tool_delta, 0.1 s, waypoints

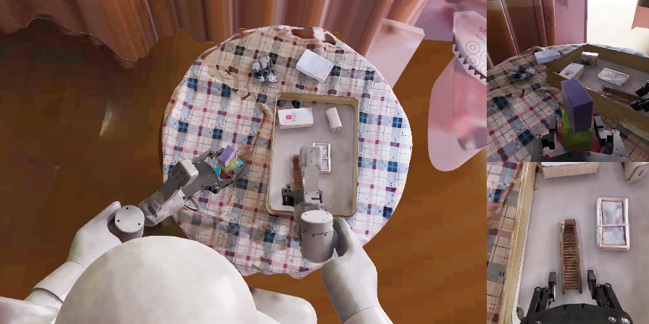R 133 1273 319, -3 82 57, 100 0 5, 41. L -36 1219 367, 76 24 60, 62 0 -78, 48. Camera 1295, 0 96 29, 100 0 0

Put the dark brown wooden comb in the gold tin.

R504500494500500500501 L501500494499499500501
